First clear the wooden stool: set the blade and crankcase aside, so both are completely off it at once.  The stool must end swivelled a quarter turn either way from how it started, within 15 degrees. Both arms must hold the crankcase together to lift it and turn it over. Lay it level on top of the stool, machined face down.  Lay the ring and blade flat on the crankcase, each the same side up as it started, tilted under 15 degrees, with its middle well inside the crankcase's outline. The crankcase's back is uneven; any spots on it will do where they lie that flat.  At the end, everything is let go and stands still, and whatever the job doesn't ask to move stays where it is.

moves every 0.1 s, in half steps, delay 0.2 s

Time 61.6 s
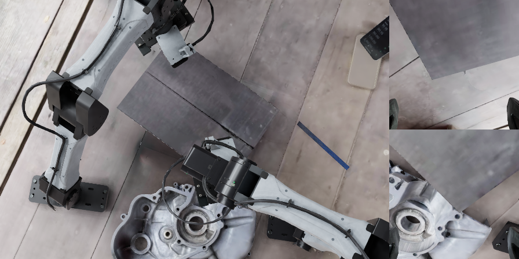C582 R517736249498600498597502522094 L481733341504600507416507446094

R499498516503508495500 L507518515500506498500
R499498515505504495500 L506518509
R498496511505502495500 L507516507
R498496511505500495500 L509516504
R498496511505500495500 L509516504
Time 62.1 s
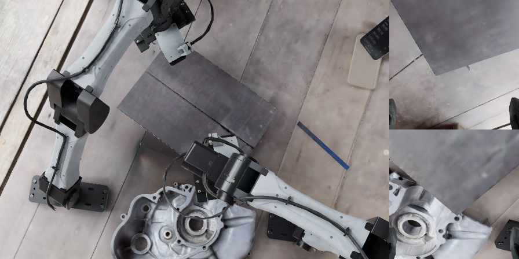C582 R517736250499600497599501517097 L481733343505600508414508450097

R498498511505500495500 L509518504
R498498511 L509516504
R498496513 L509518504
R498496513 L509518504
R498496513505498497500 L509518504
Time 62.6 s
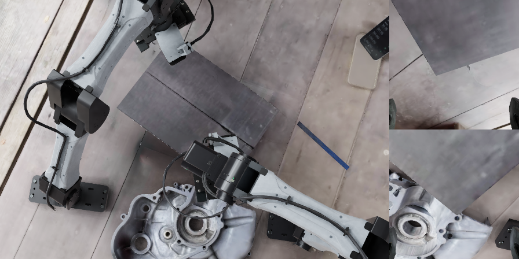C582 R517736250499600497599501516097 L481733343505600508414508450097

R498498511505498497500 L509518504
R498498511505498497500 L509518504
R498498511505498497500 L509516504
R500498510505498497500 L509512504
R498498511505498497500 L509510504
R498498509 L507508503
R498498509 L507506503
R498498509 L507506503
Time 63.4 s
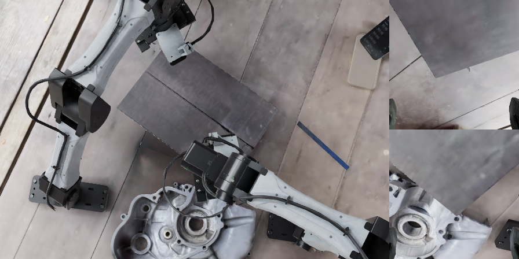C582 R517736250500600498599501516097 L481734344504600508414507450097

R498498509 L507506503
R498498509 L507506503
R498498509 L506506501
R499498506 L506506501
L506506501
L506506501
L506506501
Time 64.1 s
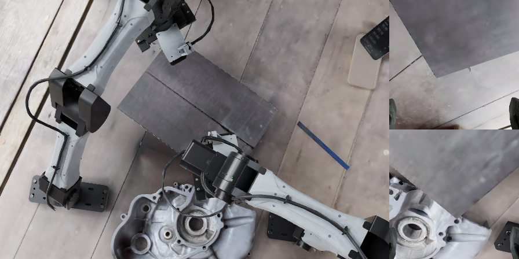C582 R517736251500600499599500516097 L481734344504600508414508450097

L506506501
R500508500 L506514501496500501500
R500518502 L506524499
R502542502 L505546497489500504500
R505566503 L502564491483500507500
R504576501 L502576491484500509500
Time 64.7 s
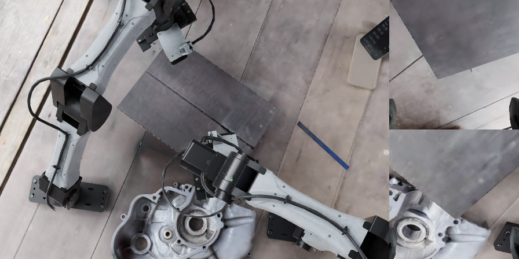C582 R517736252501600500599499516097 L481736344504600507414507450097

R497572505 L502576491487500507500
R492558512501498504483 L503554485493500504483
R489544518503498505483 L507540482496500501483
R489530518503498504484 L509522486500500498484
R493522514501496504493 L512506487503500495493
